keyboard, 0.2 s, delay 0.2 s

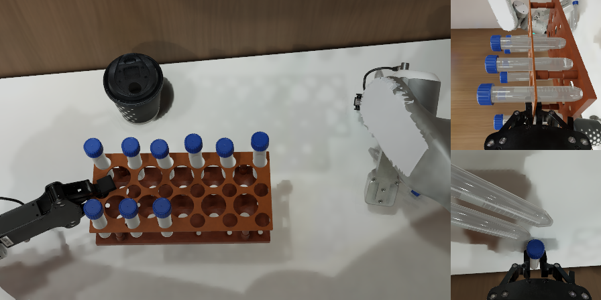R 244 951 520, 7 86 50, -99 0 14, 13. L -145 771 307, 90 0 44, -1 100 0, 4. Camera 970, 0 91 42, 100 0 0

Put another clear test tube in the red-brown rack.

R> d1 r25 x13 L> x4
